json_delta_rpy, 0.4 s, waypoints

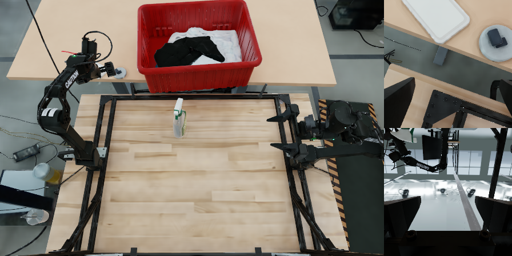R 2 -236 336, 0 100 -6, -100 0 -2, 80. L 398 465 117, 45 16 -88, 32 -95 -1, 80. Camera -297 25 1002, 43 -1 -90, -1 -100 0

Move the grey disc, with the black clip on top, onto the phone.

{"left": {"position": {"x": 89.2, "y": -62.5, "z": -77.0}, "rotation": {"roll": 0.1, "pitch": 0.2, "yaw": 0.5}}}
